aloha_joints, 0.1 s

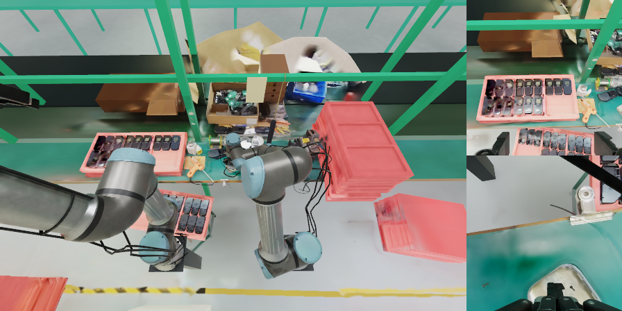R joints 108 -59 110 -141 -90 27, 499 -11 22, 0 0 -100, 17 99 0, 2. L joints -1 -85 -28 -156 60 -90, 270 525 785, 49 0 -87, -1 -100 -1, 88. Camera -101 -16 1126, 53 0 -85, -1 -100 -1
[-0.012, -1.488, -0.480, -2.730, 1.053, -1.576, 1.00, 1.881, -1.025, 1.915, -2.461, -1.571, 0.478, 0.02]

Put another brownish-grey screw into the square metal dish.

[-0.012, -1.488, -0.480, -2.730, 1.053, -1.576, 1.00, 1.879, -1.030, 1.916, -2.457, -1.571, 0.477, 0.18]
